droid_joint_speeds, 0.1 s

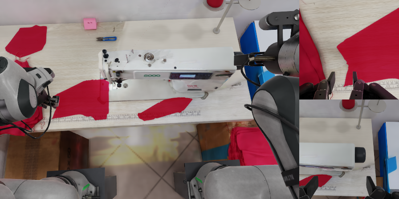R joints -1 -65 -9 -164 -7 127 -6, 344 -332 376, 46 0 -89, 1 -100 1, 89. L joints -6 0 22 -164 2 163 18, 337 377 49, -1 0 -100, -8 -100 0, 37. Camera 65 -8 908, 31 -4 -95, -6 -100 2

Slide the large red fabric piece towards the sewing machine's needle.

[0.00, 0.00, 0.00, 0.00, 0.00, 0.00, 0.00, 0.00, 0.01, 0.01, -0.01, 0.00, -0.04, 0.04, 0.01, 0.58]
